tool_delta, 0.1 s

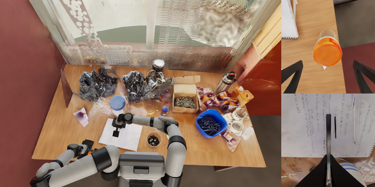R -168 1227 432, -2 100 3, -98 -3 21, 5. L -379 1186 229, -1 100 0, -24 0 -97, 89. Camera 1335, 0 86 52, 100 1 0

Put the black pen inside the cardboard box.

R477468492500498509495 L500500500500500500500
